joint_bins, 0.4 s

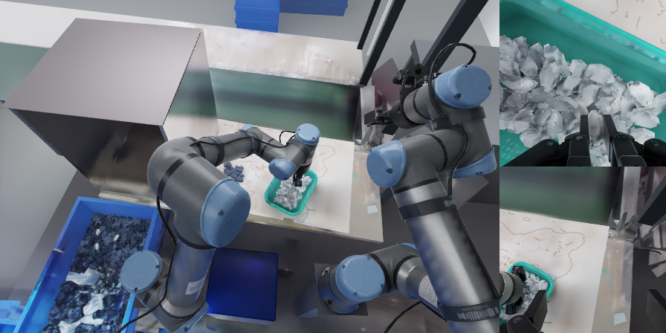R joints -73 -54 -111 -77 81 14, 375 -371 433, 48 -2 -88, -1 -100 1, 88. L joints -128 -117 -101 -52 90 -126, 395 -173 49, 0 0 -100, 100 -5 0, 15. Camera -147 -7 1035, 52 2 -85, 3 -100 0

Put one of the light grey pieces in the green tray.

128 128 128 128 128 128 255 128 128 129 127 128 128 107
